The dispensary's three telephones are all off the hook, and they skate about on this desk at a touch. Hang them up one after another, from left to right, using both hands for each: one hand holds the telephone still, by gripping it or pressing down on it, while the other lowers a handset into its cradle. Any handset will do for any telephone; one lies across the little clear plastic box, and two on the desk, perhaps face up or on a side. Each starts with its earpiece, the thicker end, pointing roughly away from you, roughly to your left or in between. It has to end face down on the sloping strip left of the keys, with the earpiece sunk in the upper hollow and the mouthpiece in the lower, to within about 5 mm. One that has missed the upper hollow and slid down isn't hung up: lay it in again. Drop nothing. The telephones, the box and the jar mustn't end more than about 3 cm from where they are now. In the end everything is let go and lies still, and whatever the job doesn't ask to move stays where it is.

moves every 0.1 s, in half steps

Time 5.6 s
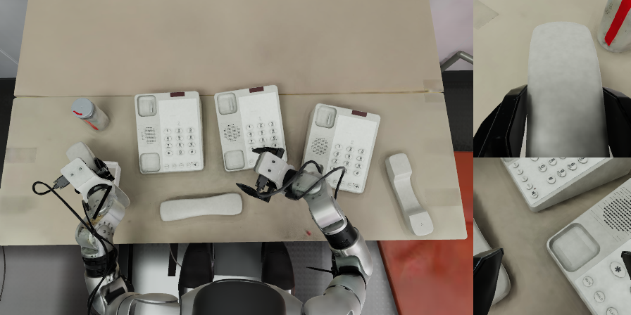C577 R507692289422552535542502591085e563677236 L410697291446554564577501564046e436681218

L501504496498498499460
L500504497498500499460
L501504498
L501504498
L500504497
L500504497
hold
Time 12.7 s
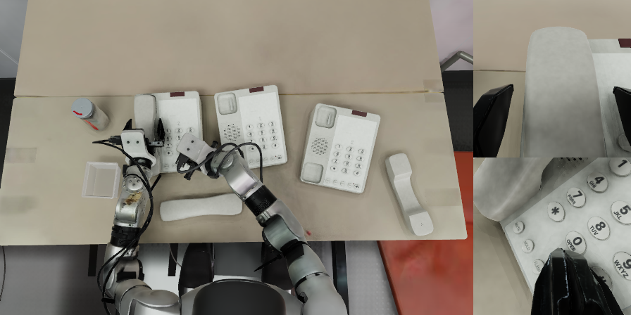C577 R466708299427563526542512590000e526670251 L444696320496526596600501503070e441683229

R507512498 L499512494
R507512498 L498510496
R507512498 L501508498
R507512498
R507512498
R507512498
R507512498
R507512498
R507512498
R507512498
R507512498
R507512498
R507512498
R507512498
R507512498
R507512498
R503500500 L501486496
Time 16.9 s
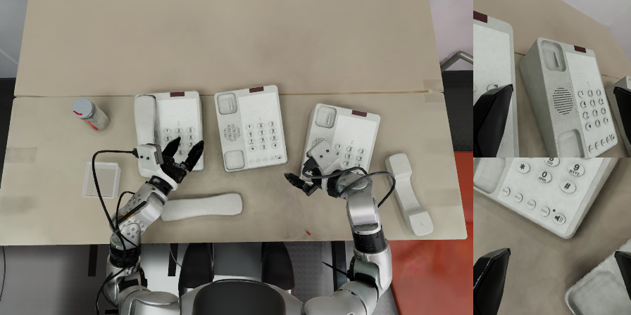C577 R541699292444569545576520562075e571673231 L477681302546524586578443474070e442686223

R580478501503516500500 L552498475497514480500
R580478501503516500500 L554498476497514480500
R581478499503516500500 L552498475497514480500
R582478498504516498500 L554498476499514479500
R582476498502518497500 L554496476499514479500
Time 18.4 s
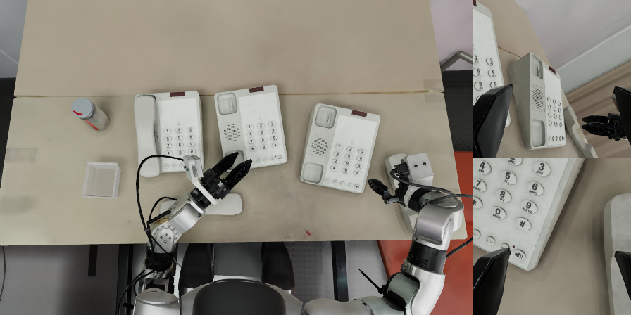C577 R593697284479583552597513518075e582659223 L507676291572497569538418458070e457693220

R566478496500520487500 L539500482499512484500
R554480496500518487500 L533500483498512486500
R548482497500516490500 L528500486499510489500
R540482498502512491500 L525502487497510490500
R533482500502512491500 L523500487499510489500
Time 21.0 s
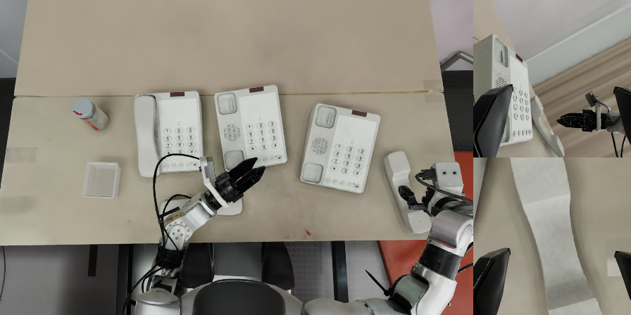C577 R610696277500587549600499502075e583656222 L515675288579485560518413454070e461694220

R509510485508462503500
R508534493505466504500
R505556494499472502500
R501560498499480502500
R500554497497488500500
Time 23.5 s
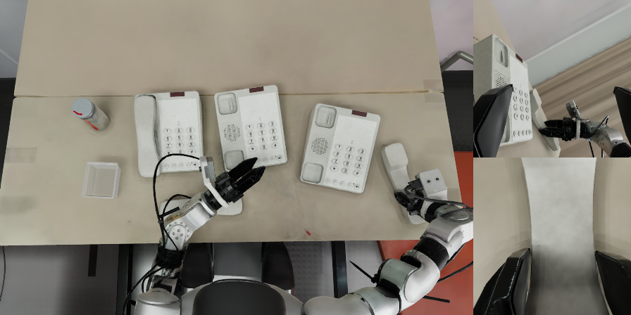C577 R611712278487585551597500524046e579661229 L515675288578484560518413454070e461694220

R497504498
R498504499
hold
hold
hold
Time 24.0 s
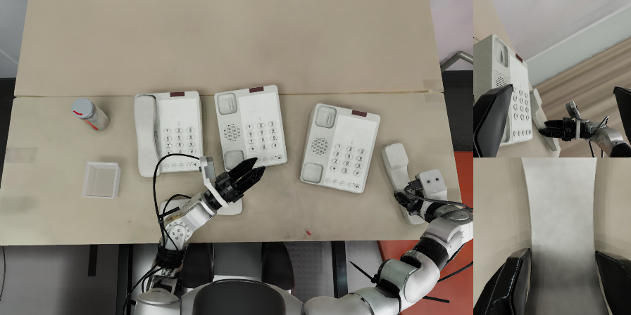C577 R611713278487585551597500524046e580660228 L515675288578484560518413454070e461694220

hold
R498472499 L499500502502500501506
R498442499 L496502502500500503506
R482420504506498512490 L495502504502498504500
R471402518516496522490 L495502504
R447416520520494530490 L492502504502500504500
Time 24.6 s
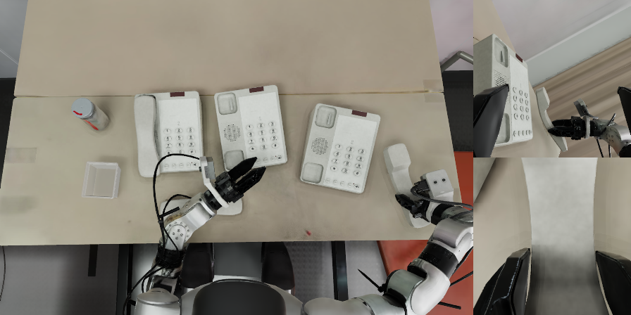C577 R607705275479585549597510524046e582659223 L515676288579485560518413454076e460694220

R432434516520494533490 L491504505504500505500
R435448518519494527490 L491502505
R432446523520492526490 L492502507
R426450521520492526490 L490504507500500503500
R425454518518494526490 L490504507
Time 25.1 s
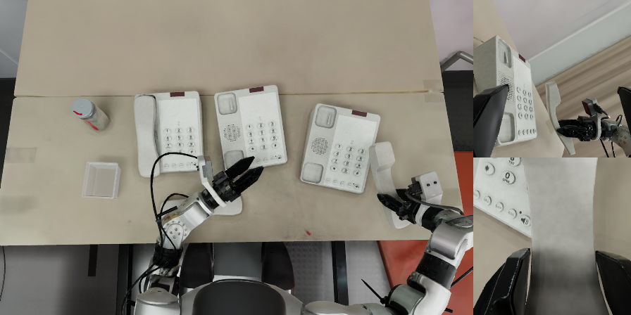C577 R592700275459574553591531527046e582660217 L514676288579486559519414453076e459693221

R424450520519494525490 L491502505502504501500
R421452520519494527490 L492500504
R424454517518492526490 L492502504501504498500
R424454517518494526490 L495500504
R422456516518494526490 L495502504500504497500
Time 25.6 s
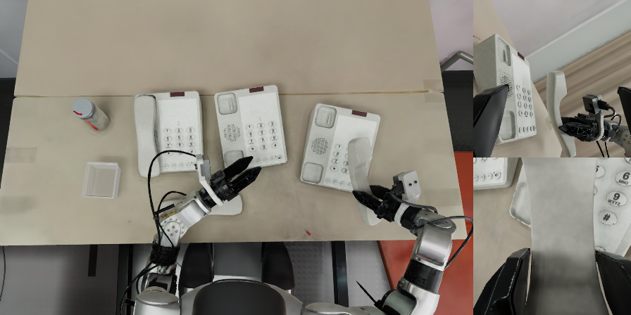C577 R574696277442560556581548532046e581665214 L513676288581484557517414452076e458693222

R423460514515494527490 L495500504
R426458514515492527490e492518501 L494500505501504498500
R425458515514492528490 L494498505
R428458515515492527490 L492500504501502498500
R426462514514492528490 L493500502501502496500
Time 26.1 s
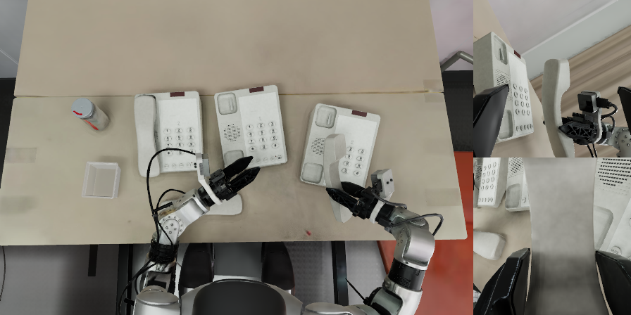C577 R557693278429543555567564537046e577672214 L513676288582483555514414451076e457692222

R426460514514492531490 L492500504501504496500
R435460513512494527490 L494500505
R435460513512494527490 L494500505
R430460512512494530490 L495498504500502497500
R439464511512494527490 L495498504
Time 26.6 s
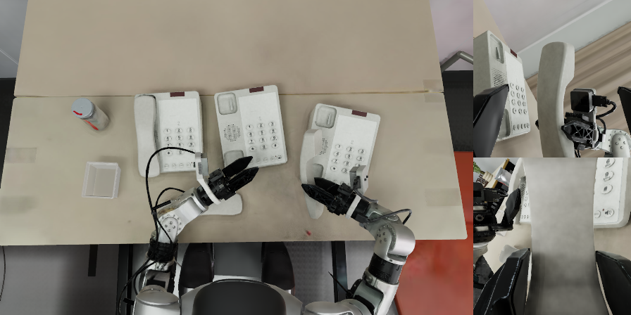C577 R541689280419524553549577541046e570680217 L512676288583481553511414451076e457692223

R439464511511492529490 L495500504500504497500
R435462513513492533490 L496500502501504496500
R444464510511492529490
R448468508509494527490 L498500499501504498500
R451468511509494527490e477512510 L500498500501504498500
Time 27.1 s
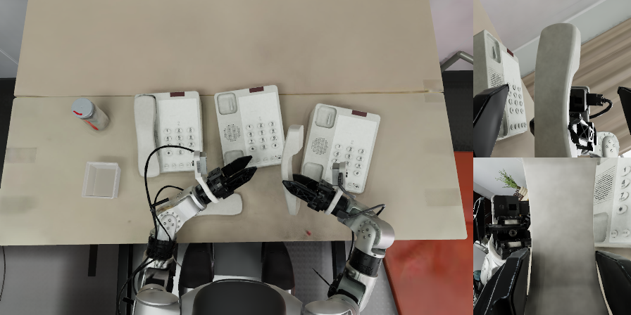C577 R528686282414505550530585544046e562685219 L512676288584479551509414450076e456692224

R450468509510494530490e477512510
R460468509510494526490 L500500500501502496500
R463468509510496526490 L498500499
R468470508510496523490 L498500499500504497500
R475470506510496520490
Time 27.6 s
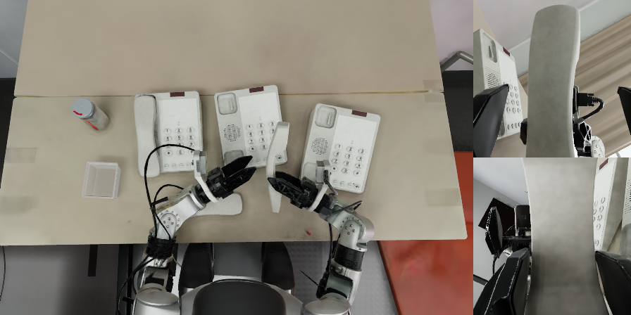C577 R520684283413489548514588545046e557688220 L512676288584477549506414450076e456692224

R481472505511496516490
R484472505511496519490
R484472505510496523490 L500498500500502497500
R484474505509496525490 L500498500501504496500
R484476505507496523490
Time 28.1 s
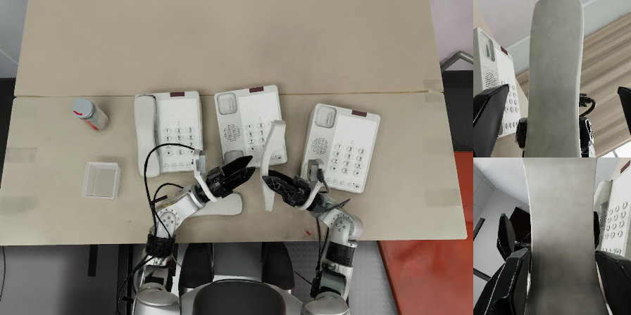C577 R516682284415476546500589546046e554689221 L512676288585476548504414450076e456692225

R489476504509496515490
R495478504510498507490
R499480502510500503490
R500480503509500502490
R499480502509500502490
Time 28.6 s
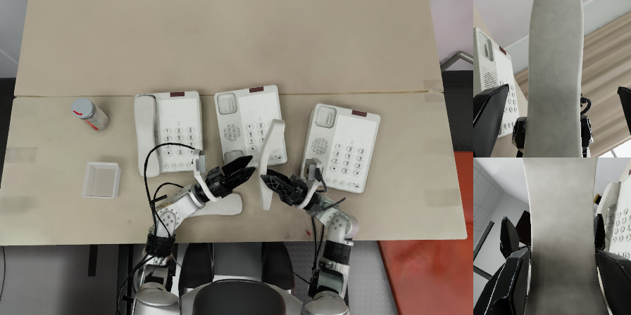C577 R515682284415472546496589546046e552689222 L512676288585476547503414450076e456692225

R499482502509498502490
R500484500509500502490
R500488500
R500492500
hold
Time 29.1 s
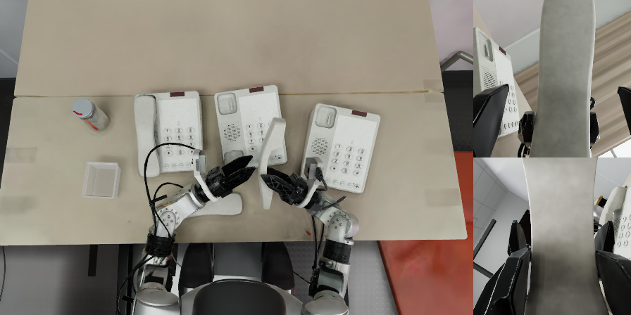C577 R515679284416470544495587550046e553689222 L512676288585475547503414449076e456692225

hold
hold
hold
L517494508506500499500
L530486513511502499500
L532486517514500498500
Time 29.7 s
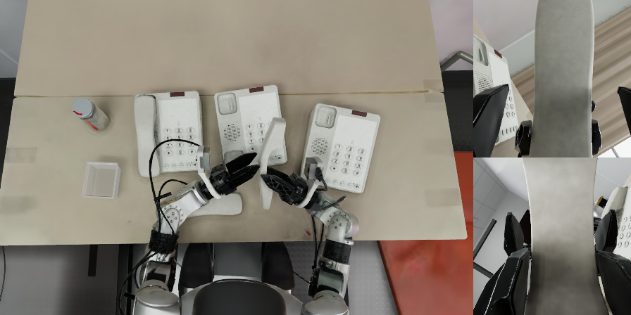C577 R515679284416470544495587550046e553689222 L515674290585473545502416446076e457691227

L523494510508500499500
L517498511
L518494509
L517494511
L517496508
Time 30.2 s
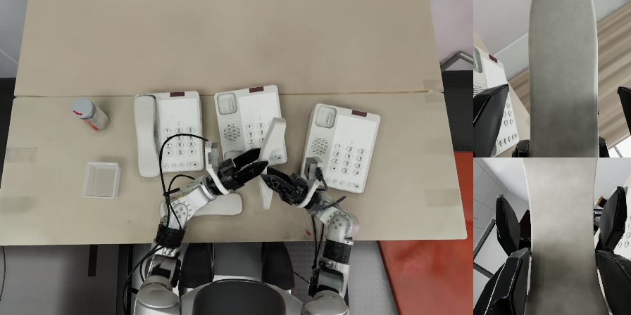C577 R515679284416470544495587550046e553689222 L518673292585472544502418443076e460691230

L515496509
L517496508
L517496508
L512498507
L506498505500500500460
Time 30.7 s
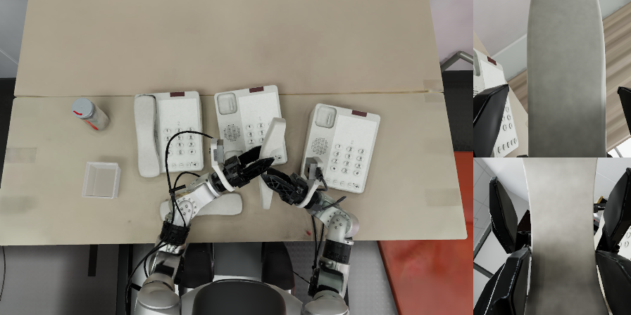C577 R515679284416470544495587550046e553689222 L521672293585472544502417444069e462691232

L503498502500500500460
L502498501500500500460
L502500501500498500460
L502500501500498500460
L503498500500500500460
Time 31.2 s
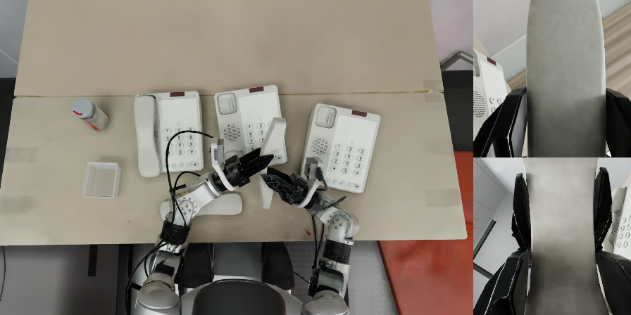C577 R515679284416470545495587550046e553689222 L521672293585472544502417444045e462691232

hold
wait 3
R500500500500498500530
R500502500500498500530
R500502500498498499526
R500506503497502498507 L498496499
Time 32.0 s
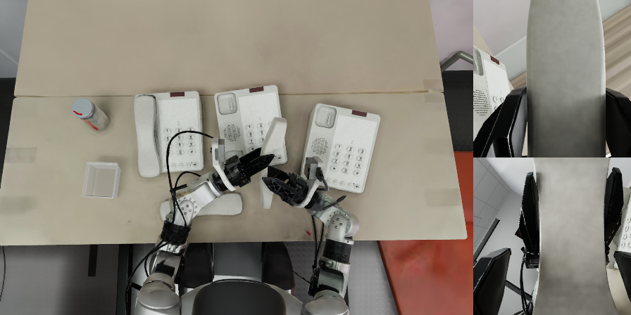C577 R515679284415469543494586550075e553689222 L522673294585473545503417444045e462691232

R500506503 L498496499
hold
hold
R519508492
R536514482
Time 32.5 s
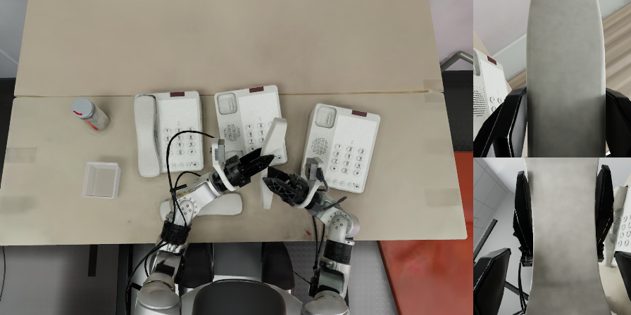C577 R516680283415470544495587549075e554689222 L522672293585472544502417444045e462691232

R554520476500498493500 L498500503501494506490
R561524474503496487500 L496502505499490512490
R547524485504494475500 L489504511497482523490
R527522498504492468500 L482508517496478532490
R511520511505490464500 L476510522495476536490
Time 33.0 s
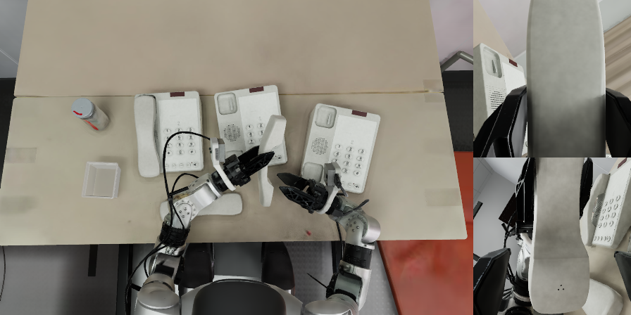C577 R525683280411480540504586551075e562685220 L521673295584483551516418446045e462691232

R507520518505490464500 L472510524495474536490
R502522524504490462500 L470510525496474535490
R500522526505490461500 L469508527496474535490
R498522529505492461460 L470510530496474535490
R498524532505492461460 L468510531495474536490
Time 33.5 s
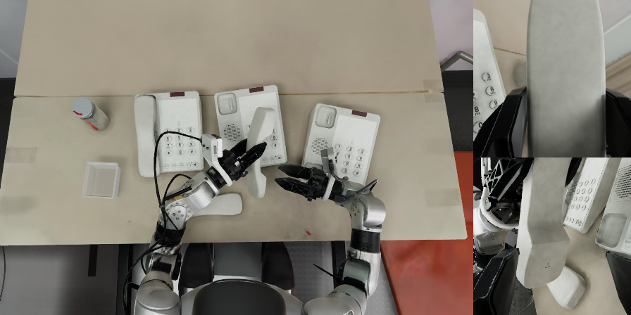C577 R525687285405506531523579557053e566679229 L515677301573510568551426456045e460689235

R497524533505492461460 L467512530495474536490
R499526534506492459460 L467514530493474535490
R498528536506494459469 L468514528493474535490
R498528539509494459487 L468514528493474535490
R499528540508494460500 L471516528492474537490
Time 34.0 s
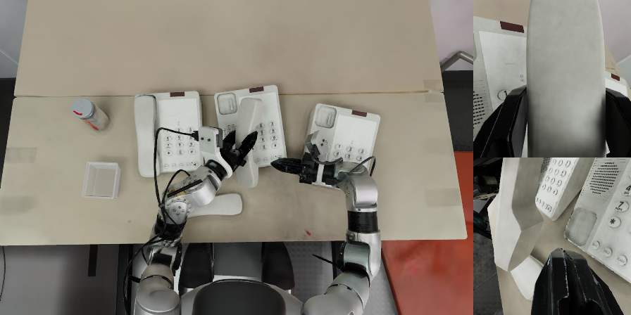C577 R523691291407528524537568563000e566674238 L509679307556529578574440469045e461687240

R501528538509494459500 L472518526492474537490
R501528538507494458500 L471522528491472538490
R502528537507494458500 L469524527492472540490
R500530536509494459500 L469522527491472541490
R502532534508494460500 L470522525491472541490
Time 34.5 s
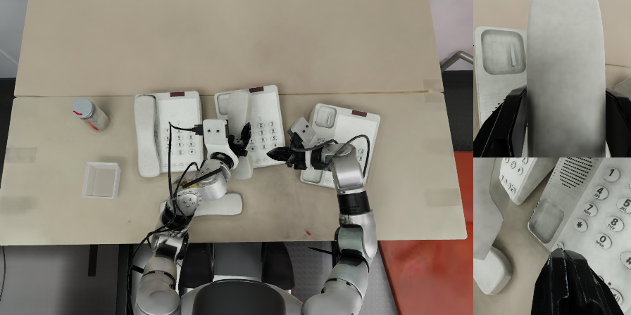C577 R521697299419555520550550571000e562668247 L503682313529546584593464488045e465683246

R504540528508496463500 L473524525489472540490
R507546520507498468500 L473526522491472538490
R507550513506498479500 L473526519491472541490
R506542512506500489500 L475524516492472540490
R506526512506502495500 L481518511495480529490
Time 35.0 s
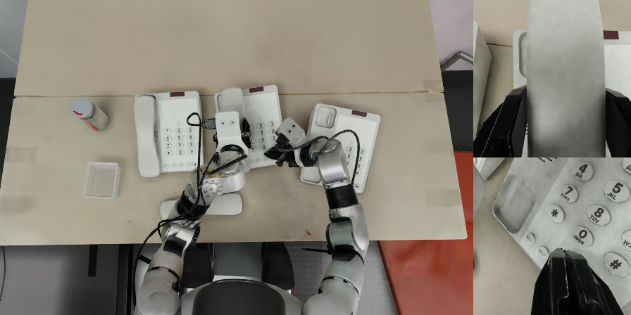C577 R520707301427566519555540574000e558668249 L500687317501556583599489506045e471679251

R510516507 L484520508498486519490
R511510506 L489520504500490513490
R509508505 L488518506500490510490
R511508506 L490520503501492508490
R512510504 L490518503501494508490
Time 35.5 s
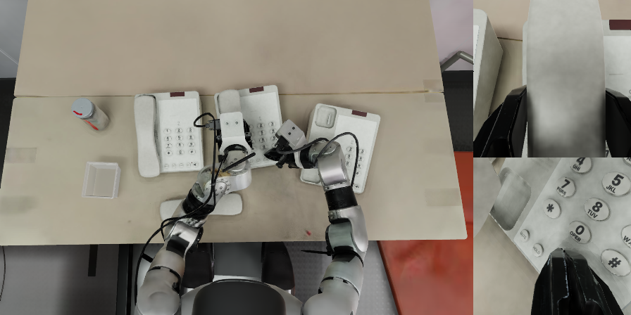C577 R521708301427565520554538575000e558669248 L499692318493557582599497511045e472679251

R513514503 L493518502501494508490
R513516503 L495516504500494507490
R513516503498504496500 L493514502501494506490
R513516503496504495500 L490508503502496504490
R513516503498506493500 L493502502
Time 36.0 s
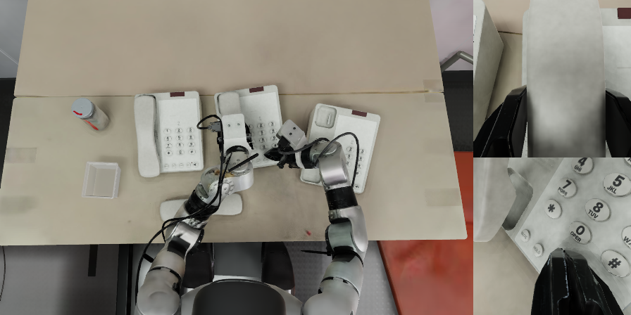C577 R521708301425564519552539576000e558669248 L499695318490558581599499512045e473679250

R513516503498506493500 L493498502
R513516503499506492500 L490498503502496504490
R514516501498506493500 L492498501
R514516501498506493500 L490498503
R514516501498506493500 L493498502
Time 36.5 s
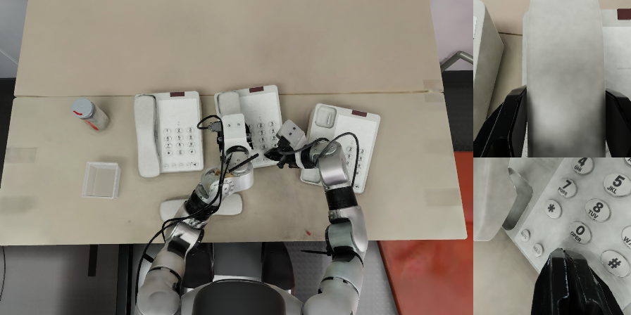C577 R520708301425564519552539576000e558669248 L498695318490557581599500513045e473680250

R514516501498506493500 L496498502
R514516501498506493500
R514516501496506492500
R513516503496506492500
R514516501496506492500
R514516501498506493500
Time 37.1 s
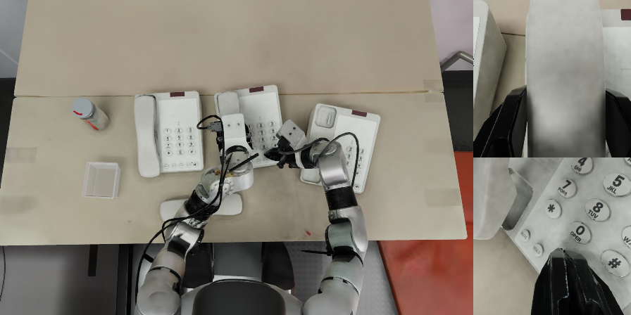C577 R520708301425564519553539576000e558669248 L498695318489557581599501513045e473679250

R514516501498506493500 L497506508502500504490
R514516501498504493500 L493512515504500505490
R514516501498506493500 L494516518504502505490
R514516501498506493500 L496510512
R513516503496506492500 L498510506
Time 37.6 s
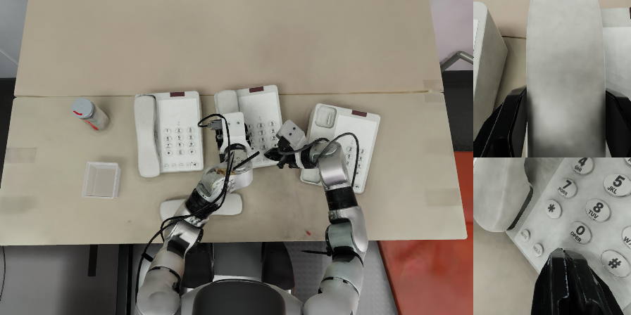C577 R520708301425564520552538576000e558669248 L497697320487555582599503513045e472679250

R514516501496506492500 L502512501
R514516501496506492500 L500516500
R514516501498506493500 L499516492
R514516501498506493500 L500514487
R513516503498504493500 L501510488
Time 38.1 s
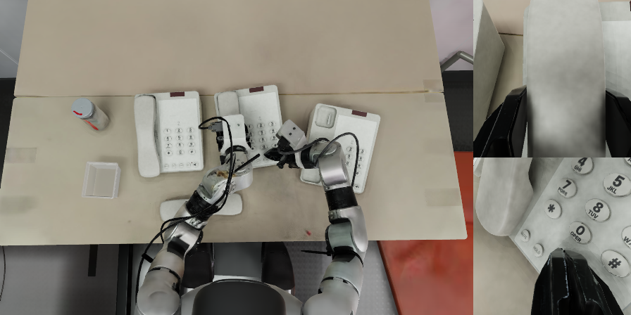C577 R520708301425564519553538576000e558669248 L497699320488555583599503513045e472680249

R514516501498506493500 L502508491499500502526
R514516501498506493500 L501506496499500502526
R513516503498506493500 L498506496499500502523
R514516501496506492500 L498506496498500499506
R514516501496506492500 L500506497
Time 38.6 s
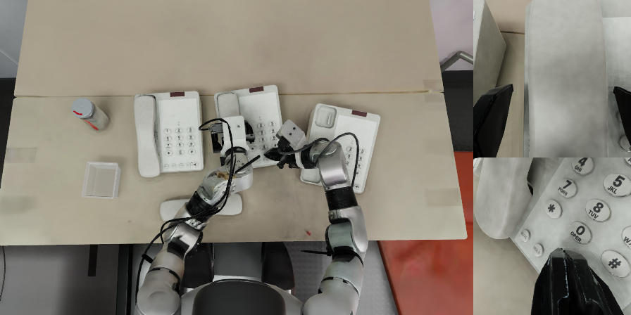C577 R520708301425563519552538576000e558669248 L497699319487555583599503513070e472680249

R514516501496506492500 L500504497
R513516503498506493500
R513516503498506493500
R513516503498506493500
R514516501496506492500
R514516501496506492500
R514516501496506492500
R513516503498506493500
R513516503498506493500
R513516503498506493500
R514516501496506492500
R514516501496506492500
R514516501496506492500
R513516503498506493500
R513516503498506493500
R507504500498506493500 L501482496
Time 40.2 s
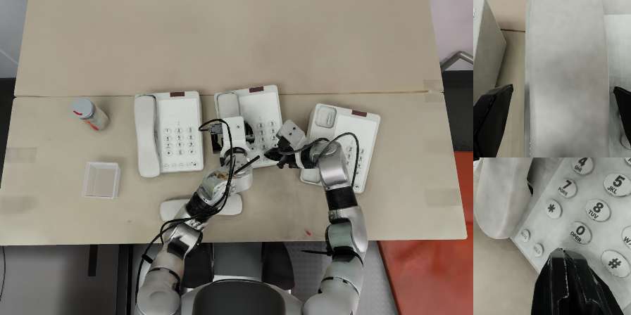C577 R520708301425564519553538576000e558669248 L497699319487555583599503513070e472681249

R501492498496506492500 L502464491
R504468498498504493500 L501440488500502500500
R511442499 L501422488501506498500
R502434497505490496500 L486422499503516492500
R488436493511478496500 L467430510504524488500
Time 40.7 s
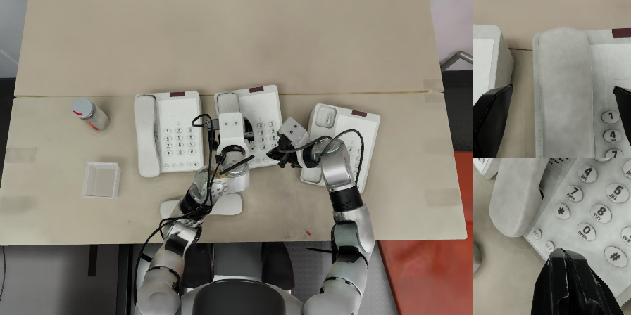C577 R521701300428568518553536577000e560666249 L495686318492554584600501509070e471678251

R488462493509482495500 L471454511502520491500
R478476486510480493540 L470462512502520491500
R467480480512476491540 L458464515503520490500
R472482484512478491540 L456468514503514492500
R465484480515476491540 L454468510502512491500
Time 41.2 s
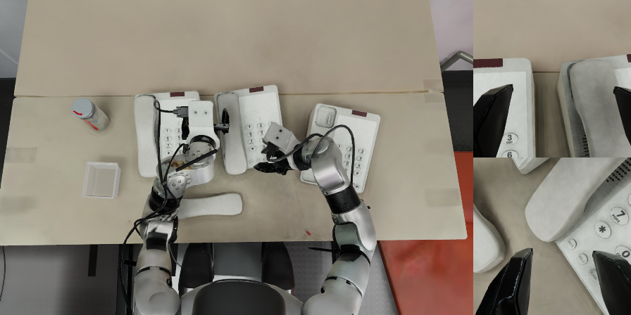C577 R514697295429570508540530587050e560665250 L485679321505553585600496496070e459674253

R454484475516474489533 L447468510502510491500
R460484479515478491518 L448472508502506494500
R456486479516478489505 L450476502
R450488474517476488500 L443478499498500499500
R454488477515480491500 L442480500
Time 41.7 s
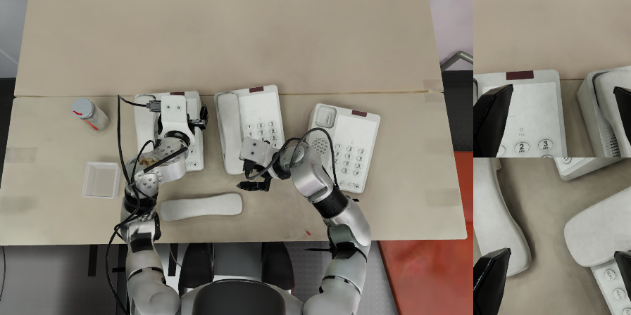C577 R503696287432574500522521595075e557665251 L473674322508552585600495494070e451671253

R453490476516482489500 L446486494497492500500
R448490475515482487500 L440486489499488502500
R448488475515482487500 L440486489498486503500
R448490475515484487500 L443490486498484506500
R445490473515484484500 L448494483495482506500e474490488
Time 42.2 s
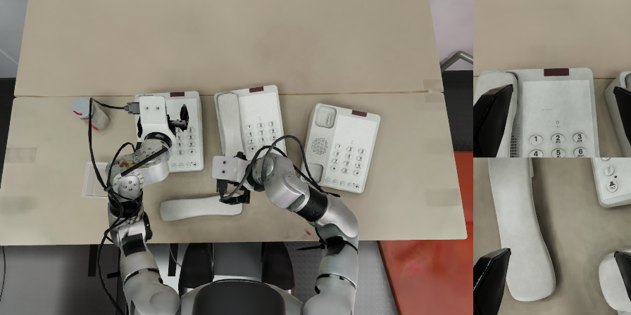C577 R493695279439579496509513599075e552664254 L463672320501553585600498500070e447669252

R442488473515484484500 L447494480497480508500e471490485
R448490475515488481500 L464494485496484505500
R453492479513492483500 L487500490497490500500
R458492483512494484500 L489500494499492502500
R466492492510496487500 L490498497499492502500
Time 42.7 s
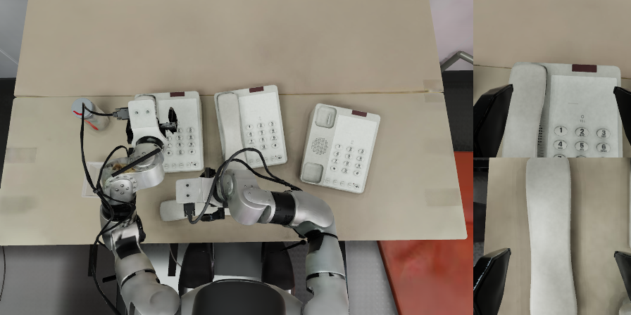C577 R479693269450587493494505600075e538660258 L456671317489554583599503511070e444668250

R479494501507500490500 L494500498
R484492505507502490500 L496502499
R484492505507502490500
R482490504507500490500
R485492506505500491500
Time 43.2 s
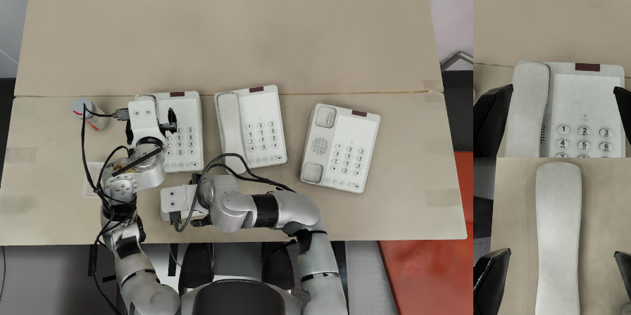C577 R475693267458591494490502599075e530656259 L455671316487555583599504512070e444668250

R487492507505502491500
R486492505503502492500
R486492502505500494500
R489492504504500495500
R492492507
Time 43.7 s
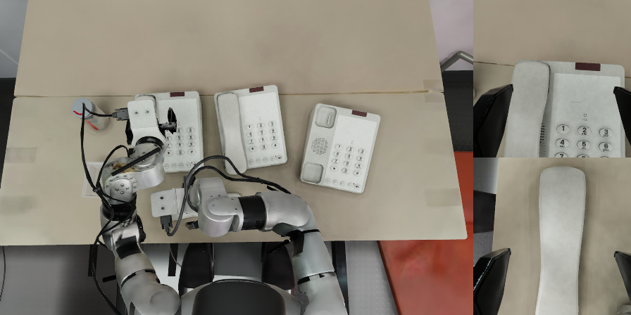C577 R473692266464593494488501599075e526653259 L455672316487555582599503513070e444668250

R495492509
R495492509
R494492511
R494492511
R494492511
R495492509
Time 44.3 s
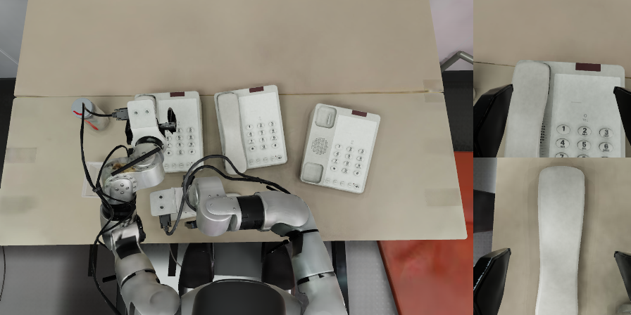C577 R473692266465593494488501599075e525652259 L455671316487555582599503513070e444668250

R497494508
R499496504
hold
hold
hold
R497524500
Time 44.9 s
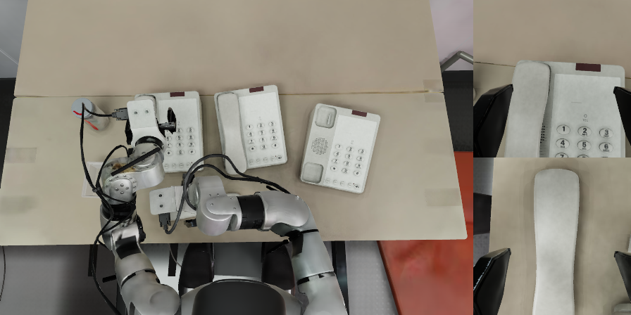C577 R472692267464593495489501599075e525653258 L455671316487555582599503513070e444668250

R494546498499502502500
R492566497
R494564498500502503500
R496544499
R497536500
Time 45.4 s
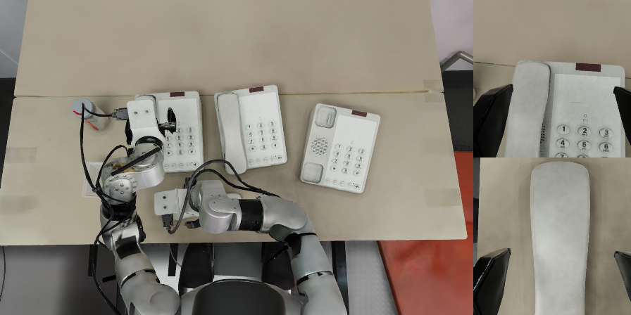C577 R471702266461592495491502600075e526661256 L455671316487555582599503513070e444668250

R496534499
R495536496
R495530496
R497526498
R498524496
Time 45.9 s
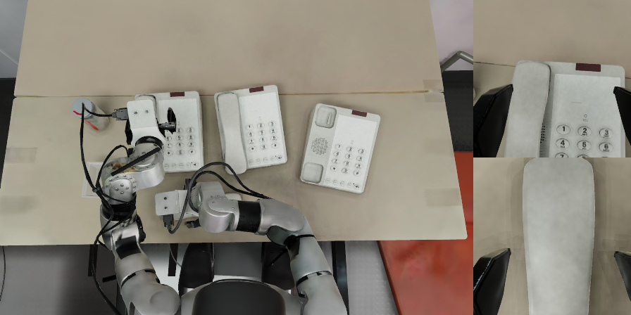C577 R471708267461592495491501600075e526663255 L455671316487555582599503513070e444668250

R498522496
R496522495
R496520495
R498514493501498498460
R499510494501498498460
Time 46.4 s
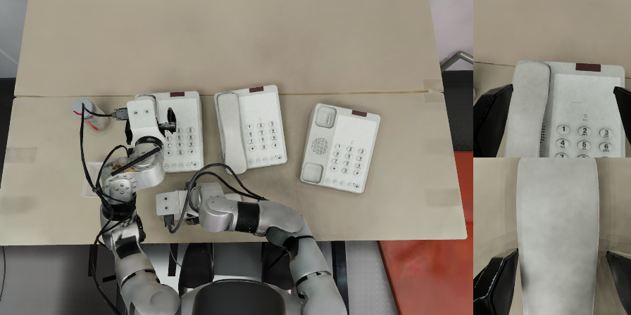C577 R470711267462592496491501600055e525665254 L455671316487555582599503513070e444668250

R499506494498498499460
R499506494498498499460
R499506494498498499460
R500506493498498499460
R502506494
R502506494
